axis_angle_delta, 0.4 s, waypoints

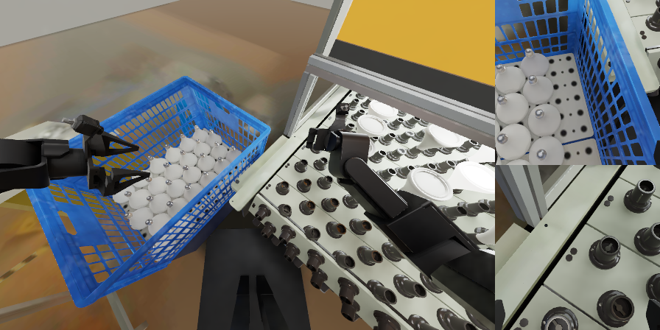R 542 -257 193, 69 -17 -70, -19 -98 5, 92. L 407 305 278, 42 -61 -67, -82 -58 1, 99. Base. Camera 217 24 587, 49 -1 -87, -2 -100 0

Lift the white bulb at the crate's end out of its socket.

right position: -5.1 -2.7 -3.0; rotation: -0.28 -0.78 -0.56 25.4; gripper: 8.0
left position: 0.0 0.0 0.0; rotation: 0.46 0.46 0.76 0.1
base: 0.0 0.0 0.0
